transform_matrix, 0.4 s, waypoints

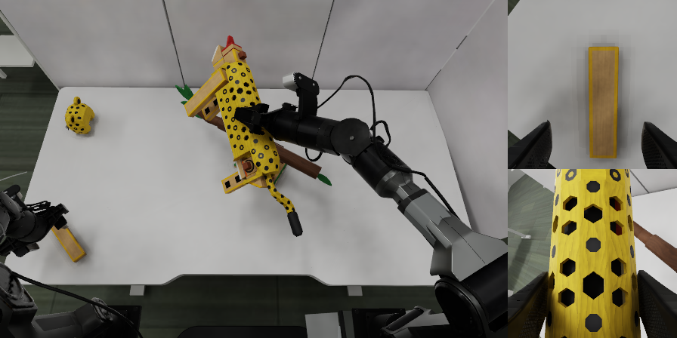R 382 -2 308, 50 75 -43, 32 -63 -71, 62. L 193 465 87, 10 11 -99, 70 -72 -1, 65. Camera 4 -2 856, 43 -1 -90, 2 -100 2
right matrix: 0.800 0.325 0.504 0.382 -0.214 -0.630 0.746 -0.002 0.560 -0.705 -0.435 0.308; gripper: 0.062
left matrix: 0.712 0.696 0.095 0.193 0.687 -0.718 0.111 0.465 0.146 -0.013 -0.989 0.087; gripper: 0.065

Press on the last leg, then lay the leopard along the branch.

right gripper: 0.021
left matrix: 0.716 0.694 0.079 0.189 0.687 -0.720 0.098 0.462 0.125 -0.016 -0.992 0.080; gripper: 0.066
